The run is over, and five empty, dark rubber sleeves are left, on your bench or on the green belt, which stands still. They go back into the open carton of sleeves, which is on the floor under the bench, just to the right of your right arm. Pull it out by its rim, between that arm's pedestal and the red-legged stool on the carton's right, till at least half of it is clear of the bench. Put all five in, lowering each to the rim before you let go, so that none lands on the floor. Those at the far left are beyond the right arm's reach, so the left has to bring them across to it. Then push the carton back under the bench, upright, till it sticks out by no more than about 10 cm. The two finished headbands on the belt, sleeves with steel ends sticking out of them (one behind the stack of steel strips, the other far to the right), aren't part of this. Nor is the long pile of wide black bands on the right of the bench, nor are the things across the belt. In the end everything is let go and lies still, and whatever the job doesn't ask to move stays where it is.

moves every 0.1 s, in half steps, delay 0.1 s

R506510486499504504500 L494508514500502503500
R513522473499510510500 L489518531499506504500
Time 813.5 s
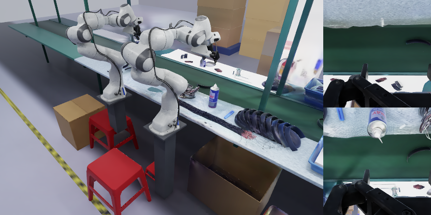C533 R589636613532589533429500570088e472592519 L461637739533589530430502571088e364591626

R529550435497522523500 L473542572496512513494
R544574403494534531500 L457562610496518518494
R556594374491544540494 L446580644494524525490
R563606359487550544494 L440592661491528528495
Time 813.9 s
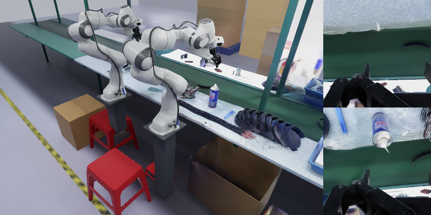C533 R592643605526592530436493577087e473590522 L457644747531591526434500575081e367586632

R564612352483554545493 L436600668491530531490
R564610349480556545500 L436604668490532532495
R563606345476558544495 L436610662489534534495
R562602343474558545500 L433612659489536534500
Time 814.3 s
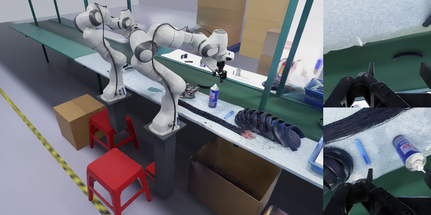C533 R600660584512597521460486591079e479580533 L446659767523596518446498584071e378573651

R559602340470560544495 L429618655487538532500
R557602336467560544500 L424620651486538531500
R552600333467560541495 L426620641486536528500
R549600331466560539500 L426618633487536527500
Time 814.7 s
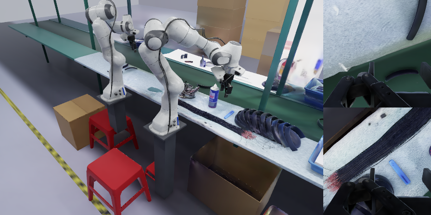C533 R606676562496600508491491599073e496570544 L434677786512599507462498592070e396567675

R543598328479556527500 L441594609490530524500
R542598326490552516500 L456574586493524521500
R532594322501548504500 L477542559497516514500
R521590325510548499500 L489516537499510507500
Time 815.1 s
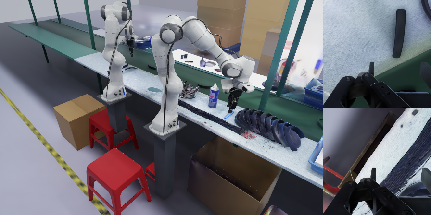C533 R611692537485599503519500598070e518566550 L425692799501600500475500597070e416570693

R509584325513544496500 L494500523
R502580323516544496500 L496490513
R494590329516544499500 L497490508
R491600332516544499500 L499490504
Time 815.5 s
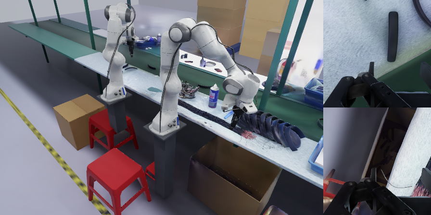C533 R610704513489598515544491589070e535568550 L424694802498600500477499597070e422572697

R489628353518548502500 L499494501
R491650371521550504500 L500496497
R492676407518536499500 L501498496
R497692435516524490500 L501498496
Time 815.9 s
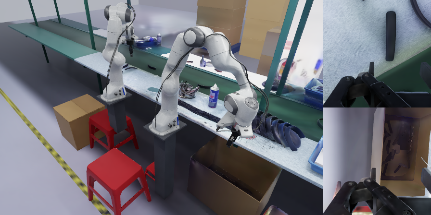C533 R606721492496596527566482573070e557578546 L424693803499600501478499598070e421572697

R503700466510512479500
R506700483506506472500
R507694501503502469500
R508688511503502469500
